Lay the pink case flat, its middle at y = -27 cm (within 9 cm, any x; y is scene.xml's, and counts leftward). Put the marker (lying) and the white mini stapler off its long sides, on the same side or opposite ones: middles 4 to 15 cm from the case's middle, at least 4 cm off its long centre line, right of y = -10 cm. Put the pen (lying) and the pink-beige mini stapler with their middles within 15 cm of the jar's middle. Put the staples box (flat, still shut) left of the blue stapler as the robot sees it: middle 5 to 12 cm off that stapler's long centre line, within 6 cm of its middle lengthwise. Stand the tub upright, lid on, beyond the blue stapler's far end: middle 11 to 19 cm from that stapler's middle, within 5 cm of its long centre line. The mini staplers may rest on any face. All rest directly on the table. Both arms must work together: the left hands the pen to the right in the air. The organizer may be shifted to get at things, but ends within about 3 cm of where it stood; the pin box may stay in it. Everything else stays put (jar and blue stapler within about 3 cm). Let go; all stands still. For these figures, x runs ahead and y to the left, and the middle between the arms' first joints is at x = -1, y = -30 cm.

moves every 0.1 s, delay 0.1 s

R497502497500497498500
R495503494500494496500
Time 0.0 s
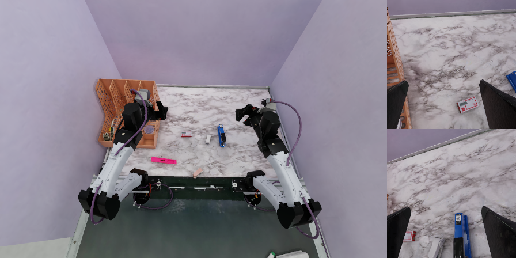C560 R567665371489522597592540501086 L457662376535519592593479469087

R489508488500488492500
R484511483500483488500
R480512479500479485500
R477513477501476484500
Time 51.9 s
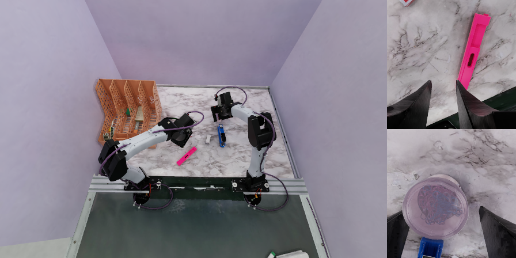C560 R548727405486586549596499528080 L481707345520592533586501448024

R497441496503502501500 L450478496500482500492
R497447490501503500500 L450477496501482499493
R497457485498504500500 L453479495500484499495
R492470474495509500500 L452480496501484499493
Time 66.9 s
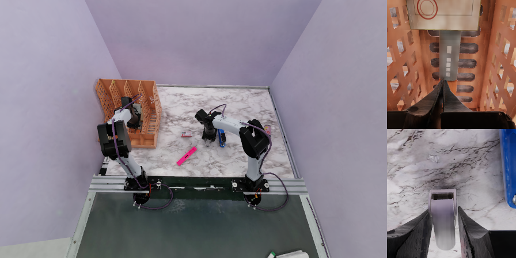C560 R526730361511597520596495473028 L409729381496594535600506497000

R484478460505497504490 L510491495498501493500
R489482468505498503490 L509491495498500493500
R490484469505498503490 L507485495499500495500
R490486469505499503490 L505480496500499497500
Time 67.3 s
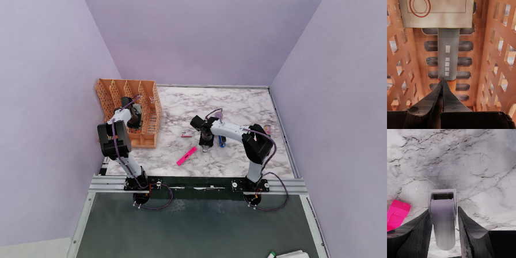C560 R521727350509597521598496478028 L411729381499594534600503496000

R489487463505499503490 L503475496
R490486472505499503490 L502475498
R491490476505499503490 L500470501503499501500
R494494481505501503490 L498466506506498502500
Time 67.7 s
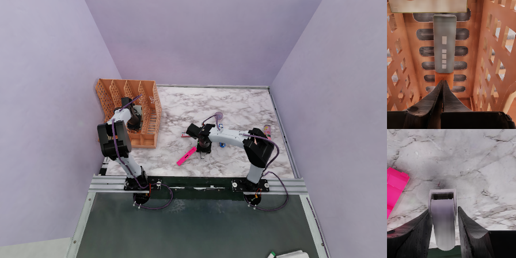C560 R516727339508598521598496482028 L412729377501596528600501496000

R496498480505501502490 L496463508508498503500
R494496481506500503490 L495462511509498504500
R493492489506500504490 L495465512509498504500
R494494497507501505490 L495472512508498504500
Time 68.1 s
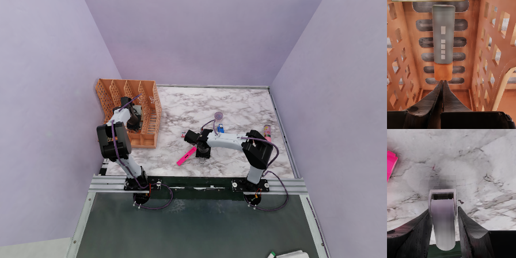C560 R516729332510598519598493482028 L412726376500596528600501496000

R495495502507501505490 L495477511507498503500
R495497502507501505490 L495479511507498503500
R495497501507500505490 L496481511507498502500
R494498501506500505490 L496482511507498502500
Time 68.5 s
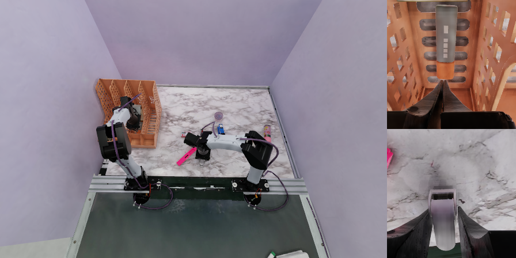C560 R516731331510598520598494481028 L411725376499596528600502496000

R495500501506500504490 L496485511507498502500
R494502501505500504490 L496488511507498502500
R494502501505500504490 L496488511507498502500
R494502501505500504490 L497488510507498502500
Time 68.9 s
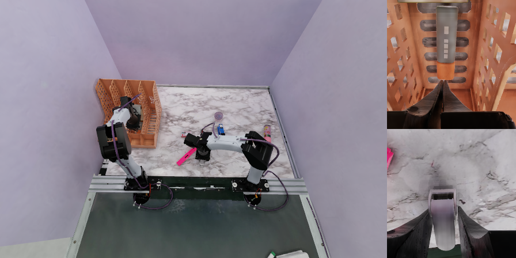C560 R516731331510597521598494481028 L411726376499596529600502496000

R495502501504500504490 L497487510507498502500
R494502501504499504490 L497486510507498502500
R494502501504499504490 L497485510506498502500
R495502501504499504490 L496485510506498502500
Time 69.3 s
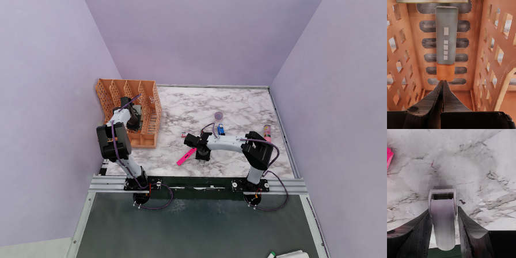C560 R516731331510597522598495481028 L411726376499596529600502496000

R495502501504500504490 L496485510506498502500
R495502501504500504490 L496484510506498502500
R494502501504500504490 L497485510506498502500
R494502501504499504490 L497485510506498502500
R494502501504499504490 L497484510506498502500
R494502501504499504490 L496484510506498502500
R495502501504500504490 L496485510506498502500
R494502501504500504490 L496485510506498502500
R494502501504499504515 L497485510506498502500
R495502501504500504515 L497484510506498502500
R495502501504500504513 L497485510506498502500
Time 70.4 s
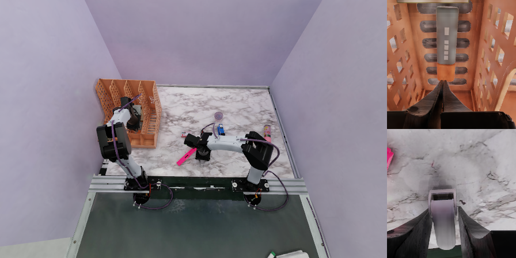C560 R516732331509597522598495481035 L411726376499596529600502496000

R495499501503500503500 L496485510506498502500
R496498501503499503500 L496484510506498502500
R497498500503499502500 L496484510506498502500
R497497500503499502500 L497485510506498502500
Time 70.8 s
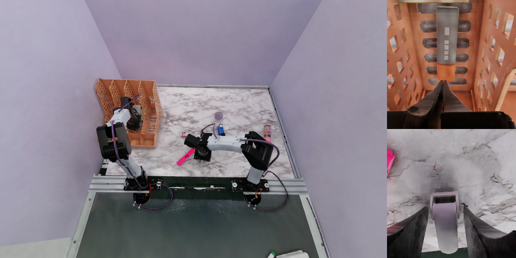C560 R515733331508597523598497481042 L411726376499596529600503496000

R497497500503499502500 L497485510506498502500
R498497500503499502500 L497485510506498502500
R497489500503499502500 L496484510507498502500
R498480499503499502500 L496485510506498502500
R498465499503499502500 L497485509506498501500
R496450499503499503500 L497485509506499501500
R493443500504499504500 L497485509506499501500
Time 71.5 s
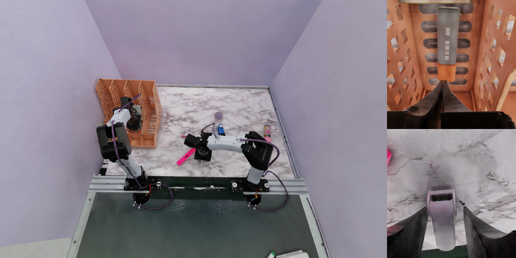C560 R516731331510597522598495481042 L411726376498596529600503497000

R494442502504495505500 L498485509506499501500
R497447503504492504500 L499485510506499501500
R496461508504484503500 L499485510506499501500
R493471513504477502500 L498485510506499501500
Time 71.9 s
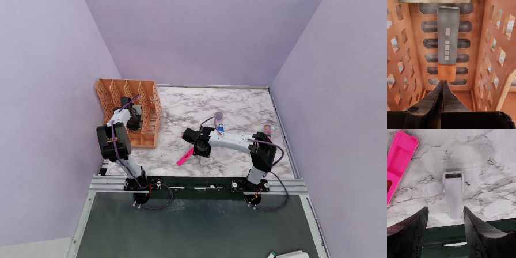C560 R513718332506597523599498483042 L411726376498596529600503497000

R490479518504472503506 L498485509506499501500
R488483522504470504506 L498485509506499501500
R486487524504469504507 L498485510506499501500
R482490524505468504500 L498485509506499501500
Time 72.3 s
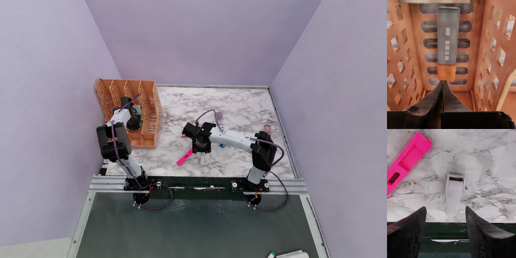C560 R512714336502597524600497505048 L411726376498596529600503497000

R479489525506468505505 L498485510506499501500
R477487526506467506500 L498485510506499501500
R477486527506467507500 L498485510506499501500
R477486528506467507500 L498485510506499501500
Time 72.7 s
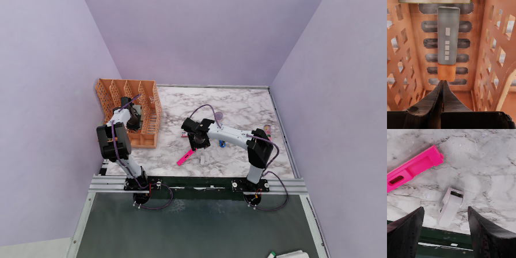C560 R510715342495597523595497531052 L411726376498596529600503497000

R477487527506467507505 L498485510506499501500
R476486527506467507505 L499485509506500502500
R476486526506467508506 L498486509506500501500
R476485527506467508500 L498489508504500501500
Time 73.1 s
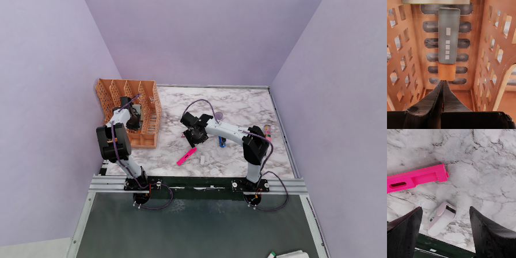C560 R506715349487597520583499556057 L411725377498595531600503498000

R477485526507467508505 L498494506
R476485527507467508500 L499496506
R477485525506467507505 L499497504
R476485526506467507500 L499497504
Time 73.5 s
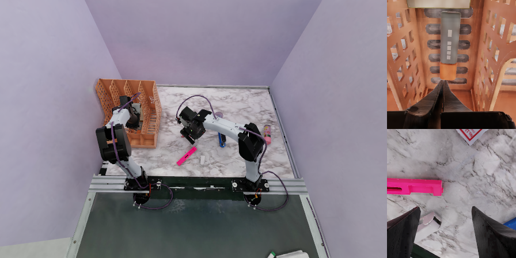C560 R502715356480597516565501576062 L411723377497594533600504498000

R479485524506467507500 L499497504
R481486522505467506500 L499497504
R482486520505467506505 L499497504
R481485521505467506505 L499497504
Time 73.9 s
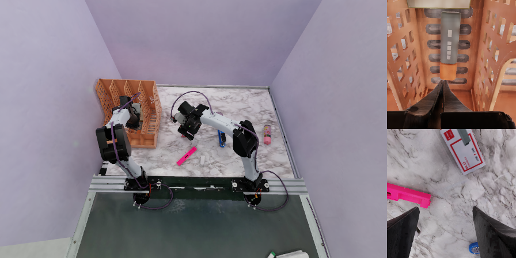C560 R498715364473596511542501591065 L411723378497594533600504498000

R482486519504467505506 L500499503501500500514
R483487519504467505500 L501502501501500500508
R484494513503472505500 L502504499500500499517
R487499507503478505500 L503505499500500499508
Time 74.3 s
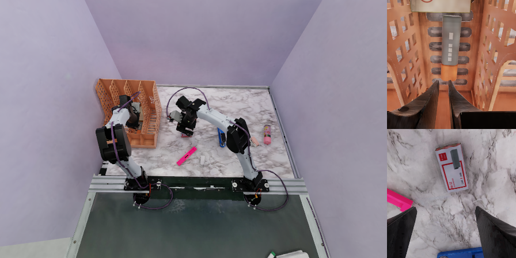C560 R493715371469595505517500599071 L410722379497594534600504498011

R489501502502484504500 L503506498500500498508
R487498502503488505500 L504507498
R487497503503491506500 L503508497499501498507
R486495503503493506500 L504508496499501498507
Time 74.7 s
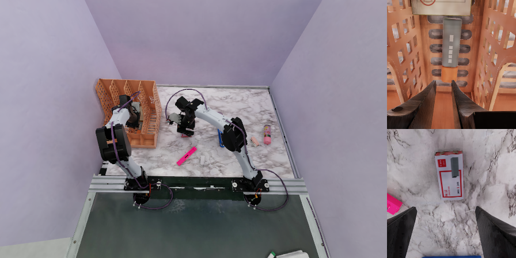C560 R493719372470595500504501600071 L410722379497594535600504498019

R485494503503495507500 L505509495498501498506
R485496503503496507500 L505509495
R484497503504496507500 L505510494498501498500
R485495502504496506500 L504510494
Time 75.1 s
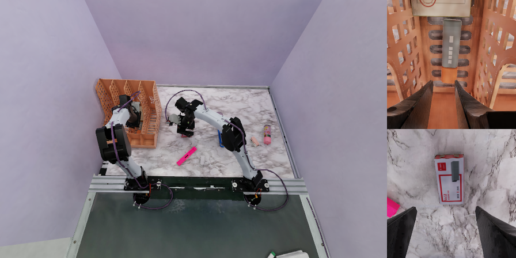C560 R492721372470595499502502600071 L410722379497593536600504498026

R487495501503496506500 L504510494
R489495499502496505500 L504510494498501498500
R490494499502497505500 L504510493498501498500
R490494498502496505500 L504510493498501498500
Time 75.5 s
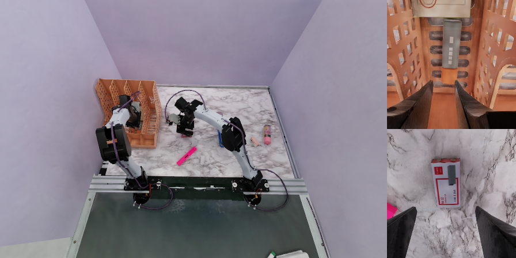C560 R491721373468595500502500600071 L410722380497593536600504498026

R490494498502496505500 L504510493498501498500
R490494498502496505500 L505510493497501498500
R490494498502497505500 L505510493497501498500
R490494498502497505500 L504508493498501498500
R490494498502497505500 L503508494
R490493498502497505500 L503508494
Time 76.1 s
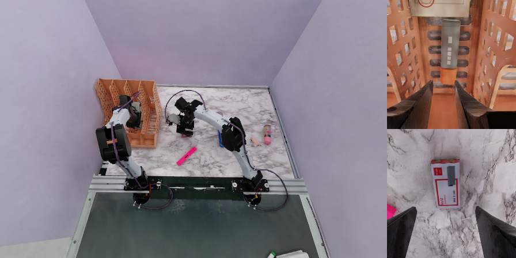C560 R491722373468595500502500600071 L411723379498593536600503498026

R490493498502497504500 L503506495
R491493498502497504500 L503506496
R491493498502497504500 L503506496
R491493498502497504500 L503506496
R491493498502497504500 L502506496
R491492498502497504500 L502506495
R491492498502497504500 L502505496
R491492498502497504500 L502504497
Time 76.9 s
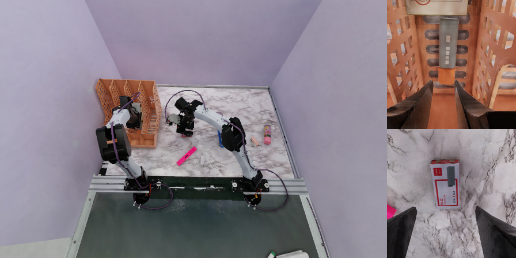C560 R491722373468595500502500600071 L411723379499594535600502498026

R491492498502497504500 L502504497
R491492499502497504500 L502504497
R492493499502497504500 L502504497
R493493500502497504500 L502504497
R493493499502498504500 L501504497
R494493499501498504500 L501503497
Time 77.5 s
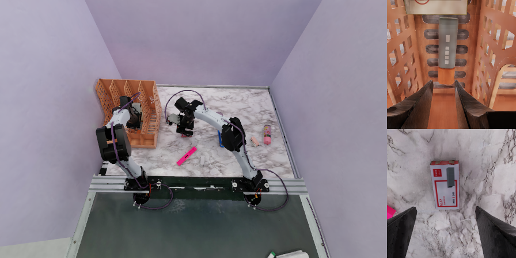C560 R491722373468595500501500600071 L411724378499594535600502498026

R494493499501498503500 L501502498
R495493498501498503500 L501502499
R495493499501498503500 L501501499
R495493499501498503500
R495493499501498503500
R495493499502498503500
R495493499502498503500
R496493499502499503500
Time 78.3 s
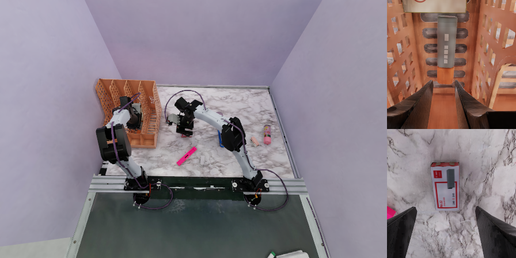C560 R490722373467594500500500600071 L412724378499594535600502497026

R496493499
R497493498
R496491499501499502500
R496491499
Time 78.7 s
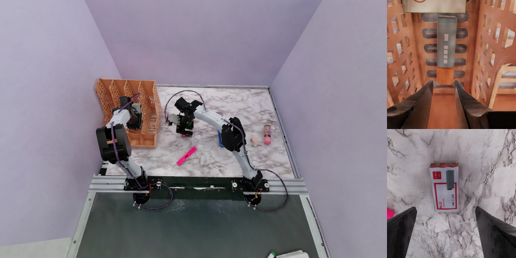C560 R490722373467594500500500600071 L412724378499594535600502497026

R495497498 L500504499
R494503498501499502500 L500507499
R493510498 L500510500
R493516498 L500510501
R493518498 L499509503
R493513499 L499508503
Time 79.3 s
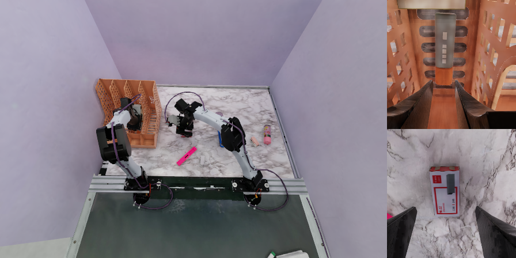C560 R490725373466594500500499600071 L412726377499594534600502497026

R493512500 L499508503
R494511499 L499509503
R494512498 L499510502
R495513497 L499511502
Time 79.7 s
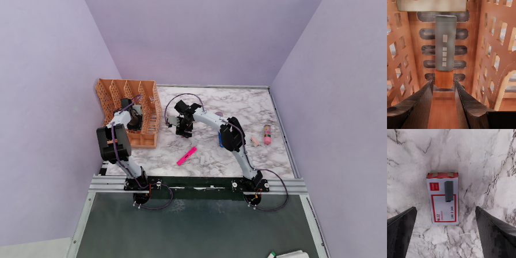C560 R489728374466594501500499600071 L412727378499594535600502497026

R495512498 L500510501
R496511498 L500510501
R496510498 L500511501
R497508498 L499509502
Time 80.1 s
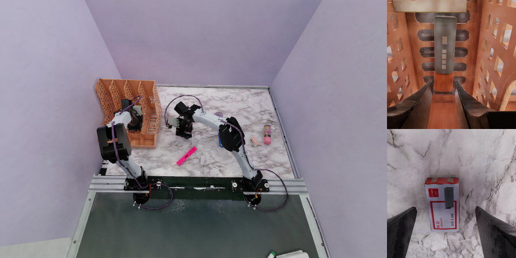C560 R489730374466594501499499600071 L412729378499594535600502497026

R497506498 L499508502
R497505498 L499506502
R497504497 L500505502
R498504497 L500505501
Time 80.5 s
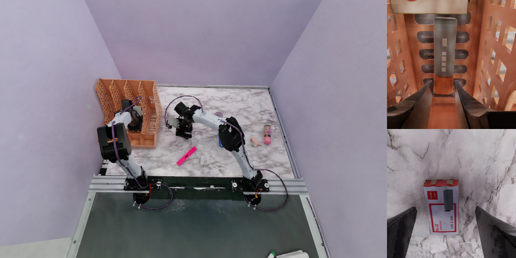C560 R488731374465594501499498600071 L412730378499594535600502497026

R498504497 L500505501
R498504497 L500505501
R498504497 L500505501
R498504497 L500505501
R498504497 L499505501
R498504497 L499505501
R498504497 L499504500
R498503497 L500503501
R498502498 L500502501
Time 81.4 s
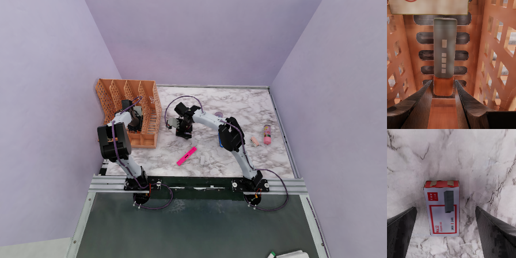C560 R488732374465594501499498600071 L412730378499594535600502497026

R498501499 L500502501
L499502501
L499502501
L500502501
L500502501
L500502501
L499502501
L499502501
L500502501
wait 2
R500500500500500501493 L499502501499500500493
R500500500500500501493 L499502501499500500493
R501500500500500500486 L499501501499500500486
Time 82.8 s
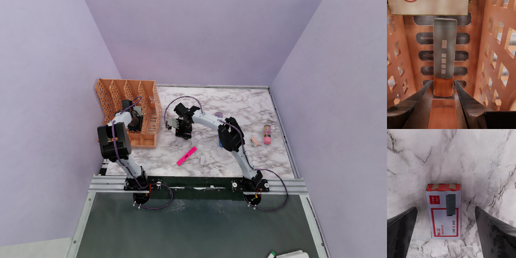C560 R488732373465594501499499600068 L412731378499594535600502497024

R501499500500500500486 L500501501500500500487
R502499499500500500486 L500501501500500500493
R502499500500500500486 L499501501499500500493
R502499500500500500486 L499501501499500500493
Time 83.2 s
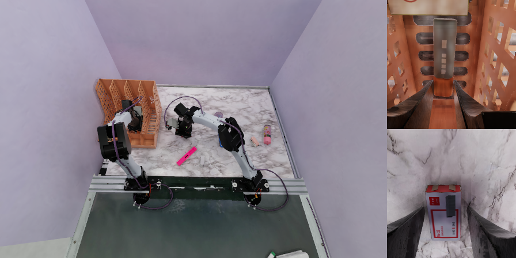C560 R487732373464593501499498600049 L412731378499594535600502497023

R502499499500500499486
R502499499500500499486
R503499499500500499486
R503499499500500499486
